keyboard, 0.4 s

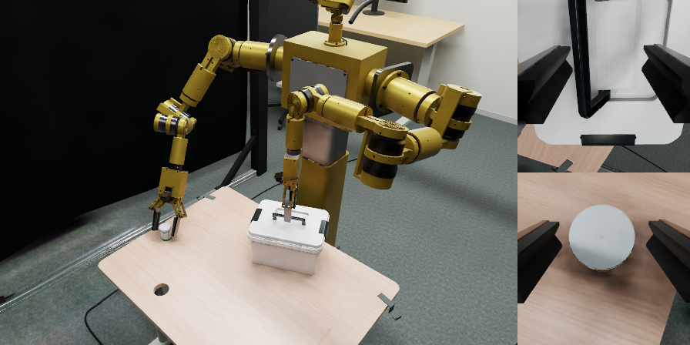R -333 966 1042, -19 85 -48, -93 0 37, 66. L 99 818 973, 0 100 0, 27 0 96, 55. Camera 1000, 0 56 83, 100 0 0

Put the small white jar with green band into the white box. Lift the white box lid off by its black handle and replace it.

R> f1 x66 L> a1 x55
